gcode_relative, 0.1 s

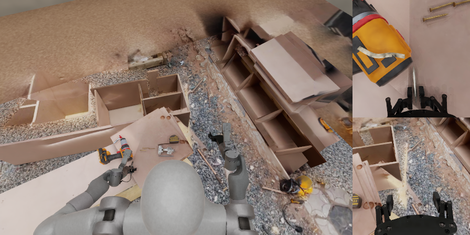R 472 -232 271, 82 9 -56, 12 -99 2, 70. L 306 322 12, 46 -8 -88, -16 -99 0, 12. Camera -3 8 1272, 50 1 -87, 5 -100 1

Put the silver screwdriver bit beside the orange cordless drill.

T2 G91 G1 X0.0 Y0.0 Z0.0 A0.0 B0.0 C0.0 S19.9
